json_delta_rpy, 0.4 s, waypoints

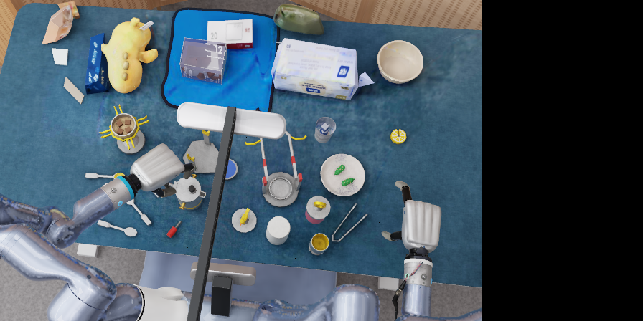R 291 -359 168, 41 56 -72, 90 -14 41, 106, tips -21 66 139, -26 164 136, -27 82 75, -44 82 67, -61 88 57. L 306 139 161, -30 -60 -74, 76 -62 19, 33, tips 33 92 116, 58 127 135, 54 83 87, 90 89 99, 80 91 59. Camera -82 -48 1505, 32 3 -95, 11 -99 0

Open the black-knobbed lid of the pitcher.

{"right": {"grip": 0.99}, "left": {"position": {"x": 2.1, "y": -14.4, "z": -8.1}, "rotation": {"roll": 0.9, "pitch": 0.5, "yaw": -2.6}, "grip": 0.31}}
